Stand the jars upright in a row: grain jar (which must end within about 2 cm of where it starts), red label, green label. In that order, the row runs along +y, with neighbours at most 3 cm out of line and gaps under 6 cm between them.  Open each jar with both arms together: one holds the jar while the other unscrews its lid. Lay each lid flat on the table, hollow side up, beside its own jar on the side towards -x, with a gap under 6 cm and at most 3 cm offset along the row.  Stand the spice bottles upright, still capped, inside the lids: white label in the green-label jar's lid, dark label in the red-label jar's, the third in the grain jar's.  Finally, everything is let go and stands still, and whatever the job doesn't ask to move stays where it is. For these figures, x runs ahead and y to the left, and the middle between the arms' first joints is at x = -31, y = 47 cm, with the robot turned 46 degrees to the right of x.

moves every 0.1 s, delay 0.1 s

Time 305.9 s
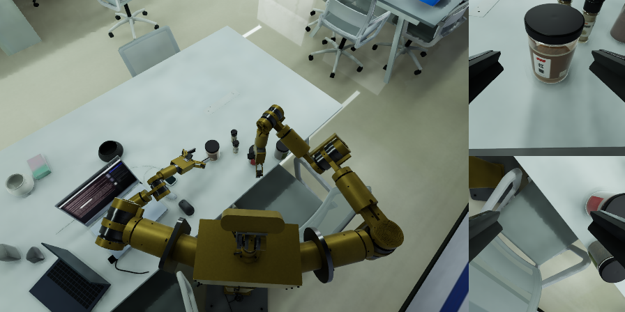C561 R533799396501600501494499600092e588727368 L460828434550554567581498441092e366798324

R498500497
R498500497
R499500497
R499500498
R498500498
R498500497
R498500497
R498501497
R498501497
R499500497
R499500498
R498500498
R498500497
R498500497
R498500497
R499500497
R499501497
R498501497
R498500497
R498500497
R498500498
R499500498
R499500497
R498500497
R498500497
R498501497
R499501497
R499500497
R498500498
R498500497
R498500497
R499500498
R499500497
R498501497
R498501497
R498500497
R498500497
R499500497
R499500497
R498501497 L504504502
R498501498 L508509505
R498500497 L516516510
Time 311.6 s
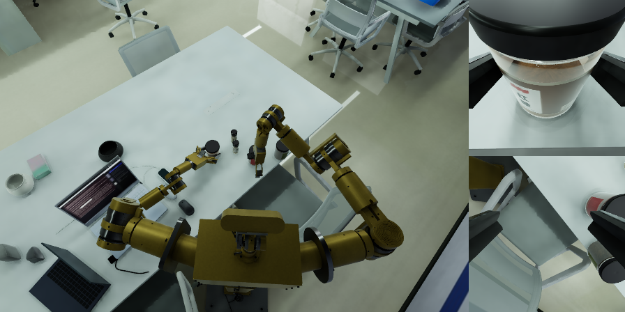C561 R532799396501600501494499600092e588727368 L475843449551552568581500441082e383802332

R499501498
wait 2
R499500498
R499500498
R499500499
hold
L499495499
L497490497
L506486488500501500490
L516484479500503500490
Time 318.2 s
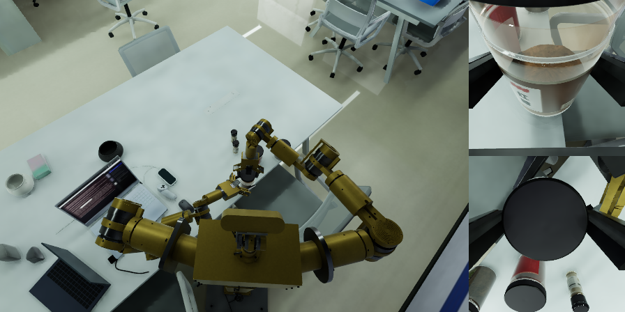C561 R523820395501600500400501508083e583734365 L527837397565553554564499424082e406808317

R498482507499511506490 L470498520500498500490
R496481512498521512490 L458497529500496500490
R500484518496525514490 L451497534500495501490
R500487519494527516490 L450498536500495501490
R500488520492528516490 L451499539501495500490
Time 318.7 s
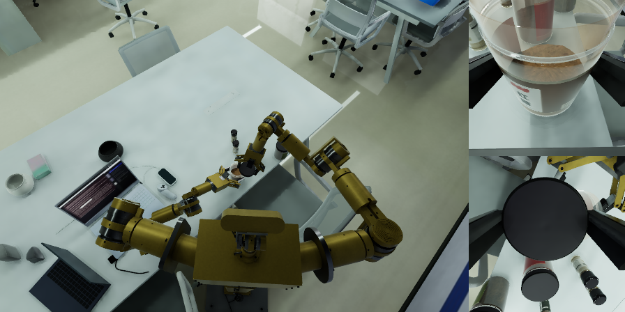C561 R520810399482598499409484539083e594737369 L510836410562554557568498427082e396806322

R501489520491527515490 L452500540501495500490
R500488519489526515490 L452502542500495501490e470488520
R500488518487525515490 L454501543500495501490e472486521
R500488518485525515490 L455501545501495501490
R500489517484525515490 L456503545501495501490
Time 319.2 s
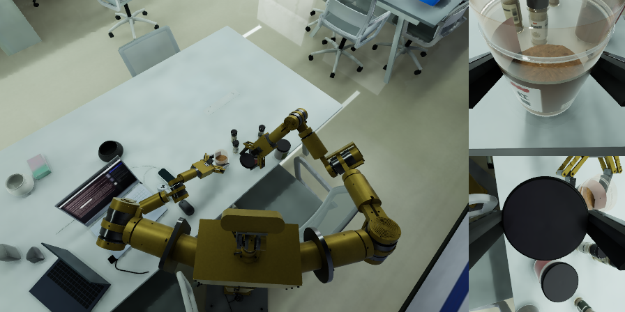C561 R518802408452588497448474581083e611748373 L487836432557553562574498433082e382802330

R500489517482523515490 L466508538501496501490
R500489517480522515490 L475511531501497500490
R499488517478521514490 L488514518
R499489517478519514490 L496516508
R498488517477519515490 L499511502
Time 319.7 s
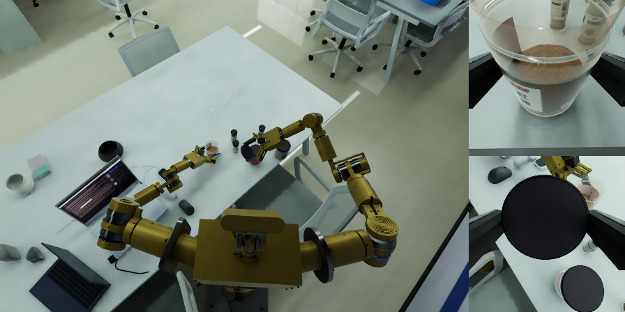C561 R516794417426567496493498600083e620759371 L475842448554553566578499437082e377798336

R498488516476517514490 L500507500
R498489516474515514490 L499503500
R498487516473514514490
R498488515473512514490 L500500500499500501514
R497487515474510514490 L500500500499500501509
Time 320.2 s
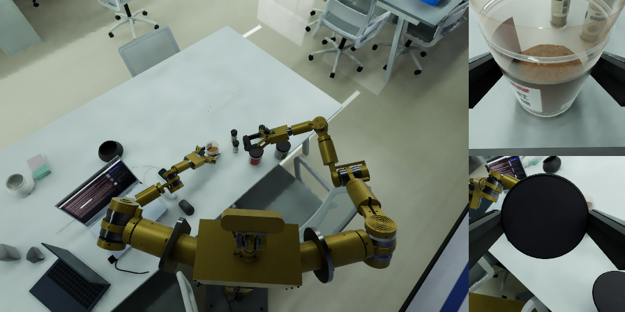C561 R516786426409541495516546587083e621765369 L475843449554553566578499437082e378798335

R497491511481506509490 L500499501500500500508
R498494506489503505490
R499495503495501503490
hold
hold
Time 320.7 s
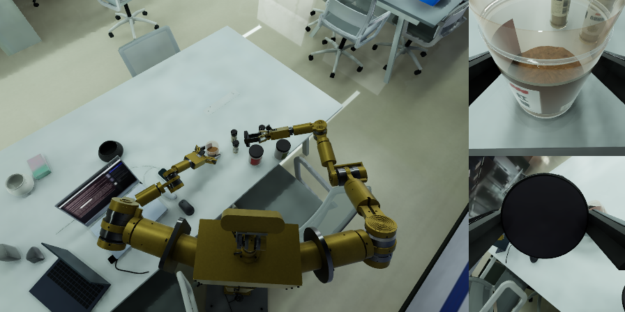C561 R515783430404526495515568572083e619764369 L475843449553553566578499437089e378798336

hold
hold
L496498497
L493495494
L487489487
L482483481
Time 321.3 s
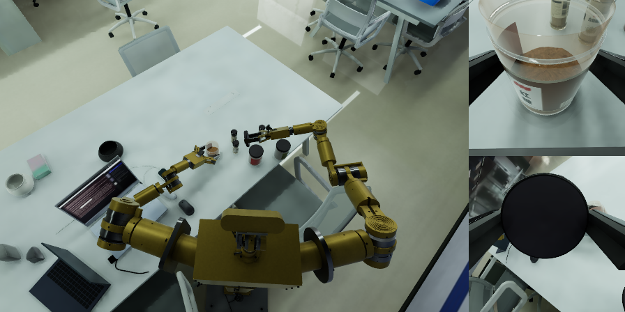C561 R515783430404526495515568572083e619764369 L473841447554553566578499437089e376798334

L485477476498498496500
L490472473496496491500
L503468478490493482500
L514466484485490475500
L522461489483489471500
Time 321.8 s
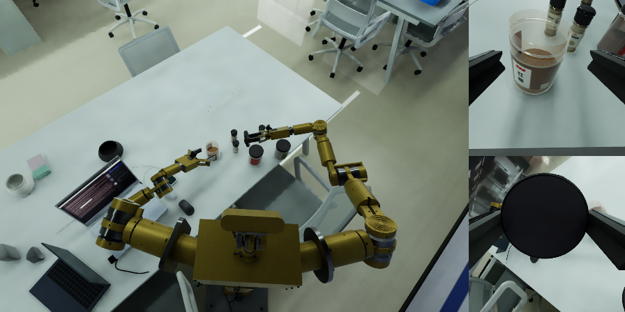C561 R515783430404526495515568572083e619764369 L469827435558550564581476446089e369798327

L526460490481489469500
L527460490480490470500
L528460490479490469500
L529459491478491470500
L530460490477492470500
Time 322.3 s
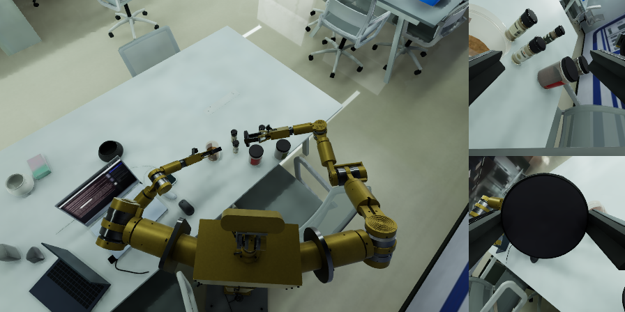C561 R515783430404526495515568572083e619764369 L482807429570540558558420485089e382804325

L530459491477493470500
L531461490476494471500
L531460491475495472500
L533459490474496472500
L532462492474497474500
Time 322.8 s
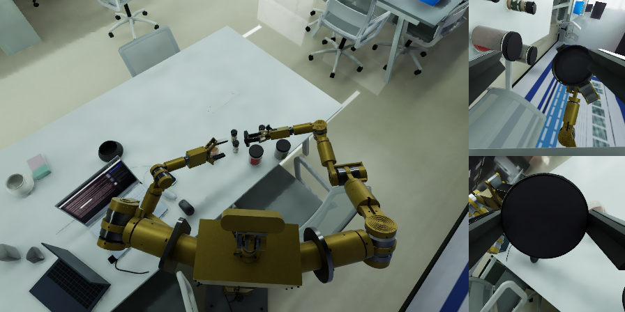C561 R515783430404526495515568572083e619764369 L498788423581528551509408537089e401806328

L532465492475498476500
L529475499481498482500
L526485505487499487500
L520497508493500492500e501497507
L515505511497500497500e490498508
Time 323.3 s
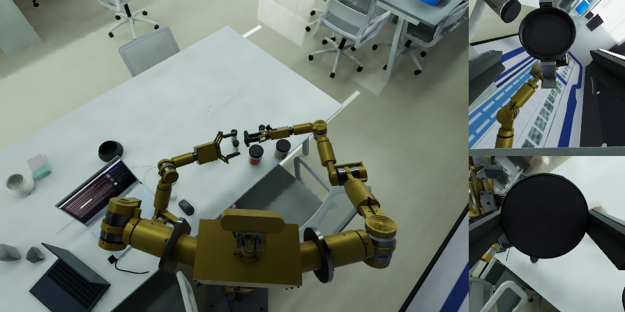C561 R515783430404526495515568572083e619764369 L512775421587518545479430569089e418804331

L506510509
L504505506
L502502503
Le494500503
Le494500503
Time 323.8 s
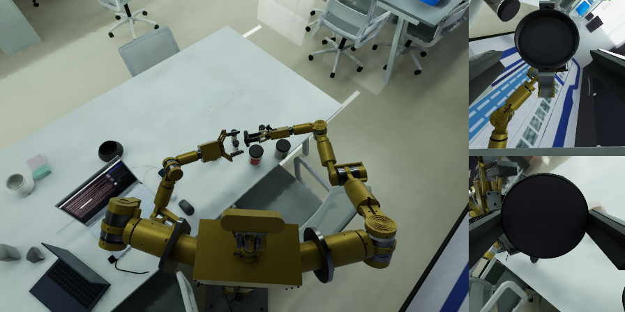C561 R515783430404526495515568572083e619764369 L516777424587518545478433570089e416804333

hold
hold
hold
L503502503
L506503505
L511505509
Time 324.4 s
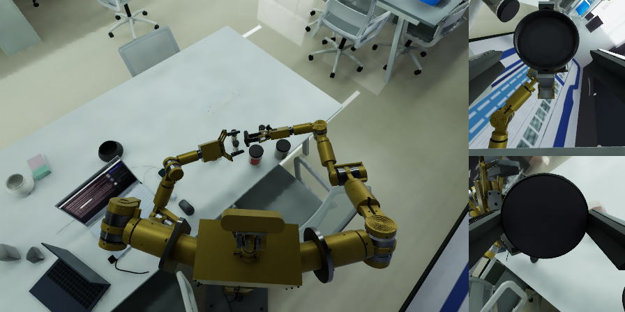C561 R515783430404526495515568572083e619764369 L516778425587518545478432570089e415804334

L515507513e498496510
L514509513e494496511
L509511513
L506507509
L504504505
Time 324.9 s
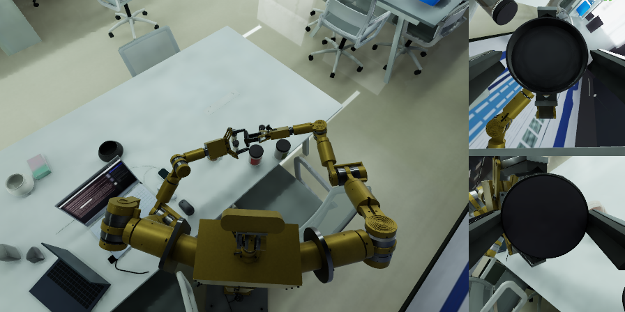C561 R515783430404526495515568572083e619764369 L523782431587518545478433571089e415802337

L502502503
Le495499503
L499499500500500500460e493499503
L498501499500500500460
L499500499501500500460
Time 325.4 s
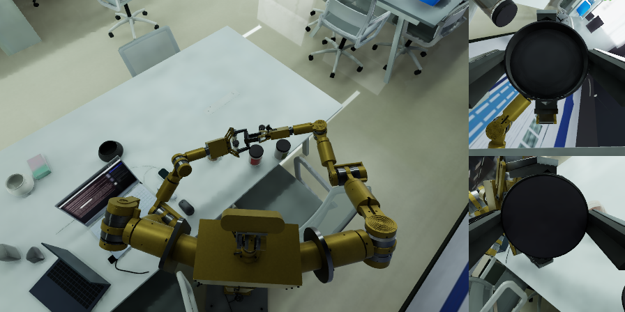C561 R515783430404526495515568572083e619764369 L524782432588518545478432570083e414802338

L499500500500500500460
L500500500500500500460
hold
hold
R500500500500500500514
R500500500500500500509
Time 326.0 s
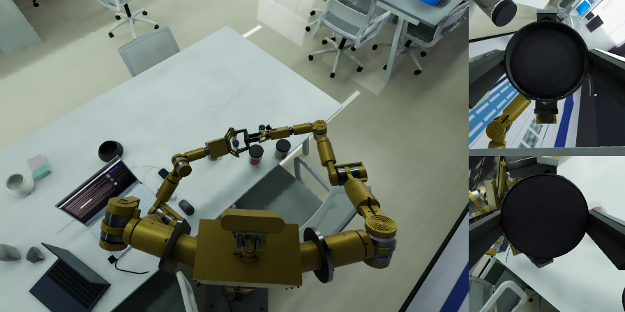C561 R515783430404526495515568572083e619764369 L524782432588518545478432570083e414802338

R500500500500500500508
hold
L494502499e489500502
L487504499e484501501
L477513499503500505490
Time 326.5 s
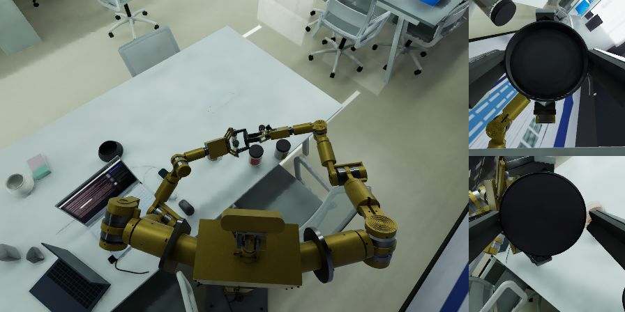C561 R515783430404526495515568572090e619764369 L522782432588517545478432570083e411802338

L472519497506500509490
R500504498502500497500 L477528496513501518490
R500507496504499495500 L484536496518502526490
R502514491508497489500 L488537495519504529490
R503519488511497484500 L489537495519505530490
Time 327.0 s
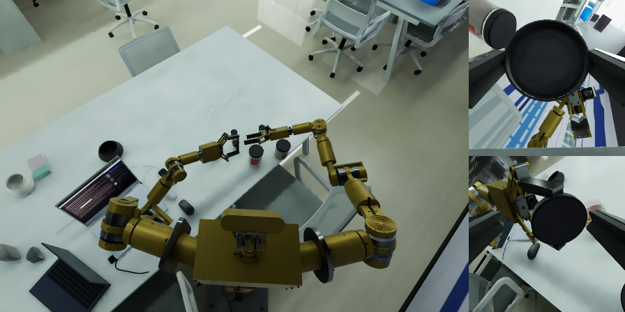C561 R515787427407536494519563575090e619764369 L511798430580535549509413548083e401802338

R504519486513495482500 L488537496518507530490
R505519485513493481500 L489537495517508530490
R506515485513493482500 L487535496516510531490e496493512
R506513484512492482500 L488536494514512531490
R507511483511491481500 L488533497513512530490
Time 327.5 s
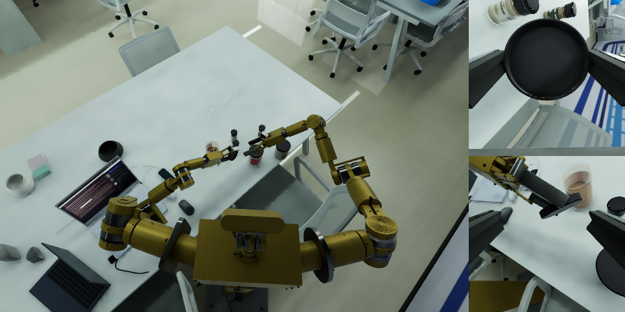C561 R518798420426568496528536589090e619759371 L504818427562558553563423511082e398798344

R506508482511491481500 L486534497512513531490
R506506481511490481500 L486533497511515530490
R507504481510489481500 L486533497510517530490
R508501480508488481500 L484534498508517531490
R508500479507488481500 L485533498506518530490
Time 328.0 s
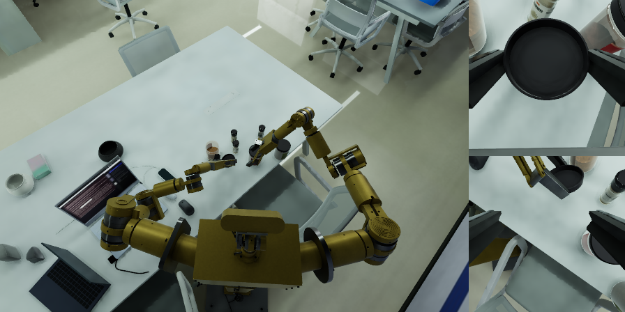C561 R523802410454589497520513597090e611748373 L496836426541574553591466477082e399792353

R508498478507488481500 L490532501504515524490
R509497477506487481500 L493533504502511518490
R509495478505488482500 L498527504501506509490
R509494478504489482500 L501519504
R506494484502491487500 L500513501
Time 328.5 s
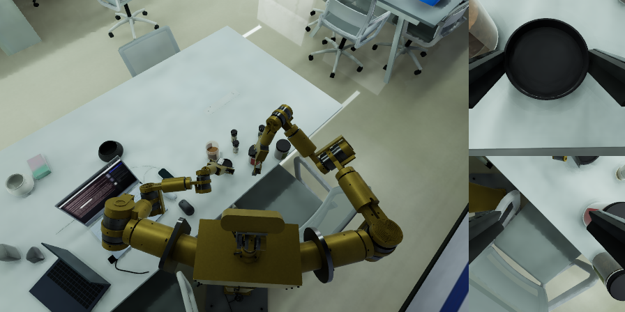C561 R529802399490599499501501600090e595733371 L492852427526582551590499456082e404787359

R502495489501494493500 L499508500
R501498495501498497500 L500503500
R499499498
L500500500500500500514
L500500500500500500509
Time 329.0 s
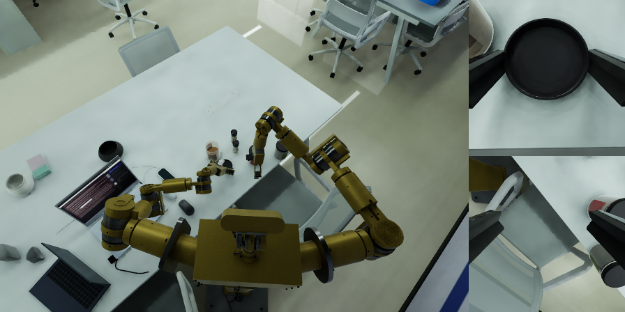C561 R531801395500600500494500600090e588728368 L492855427525582551590500456083e404788358

L500500500500500500508
hold
hold
hold
L498496498
L496493497
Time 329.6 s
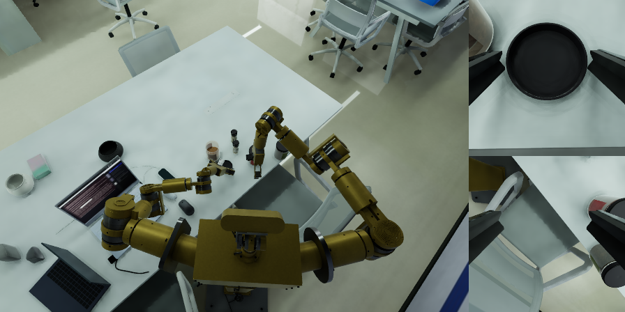C561 R531801395500600500494500600090e588728368 L492855427525582551590500456089e404788358

L495485493
L494479490
L508475491504503497500
L522473492507506495500
L534472494510509493500
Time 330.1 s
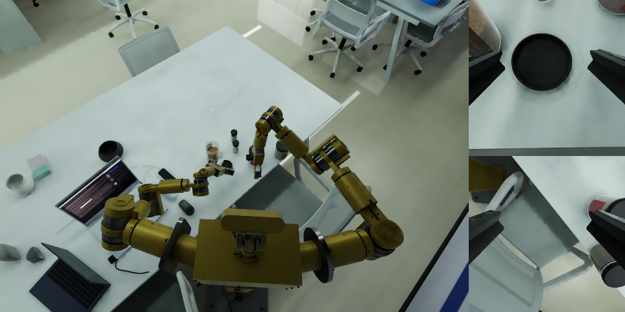C561 R531801395500600500494500600090e588728368 L493845423529579554588499453089e402788358

L543469499513511491500
L543469500514511491500
L542468500515511492500
L535479503512508494500
L530488507509506495500
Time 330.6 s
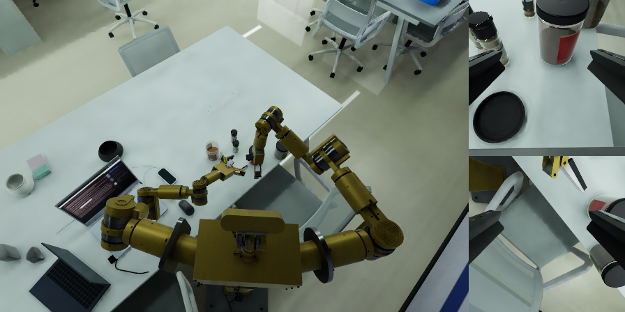C561 R531801395500600500494500600090e588728368 L516827422553557563577499436089e401791355

L520499510505503497500
L512508511
L508508507
L505505504
L503502502
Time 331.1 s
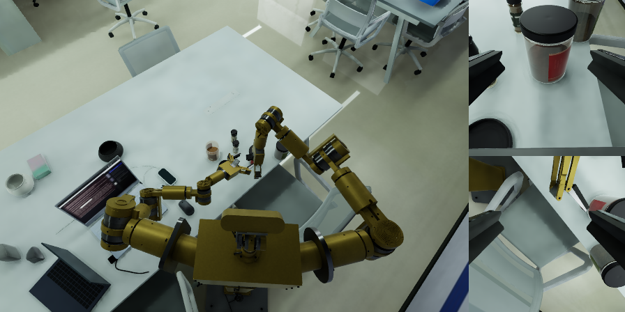C561 R531801395500600500494500600090e588728368 L524828426557551564575500434089e403791355

hold
hold
hold
L504504504
L508508507
L514515514
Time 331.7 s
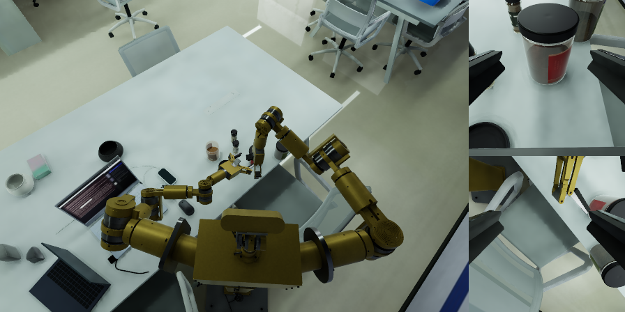C561 R531801395500600500494500600090e588728368 L526830428557551564575499434089e406791355

L519521520
L521521522
L520520522
L518517519
L516514517
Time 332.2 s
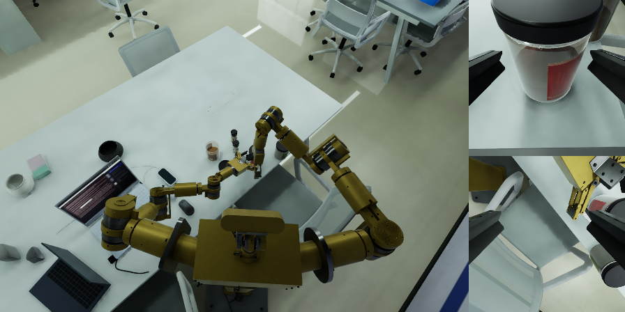C561 R531801395500600500494500600090e588728368 L536840438557551564575499434089e416789355

L511508511
L506503506
L503501502
hold
L500500500500501500460
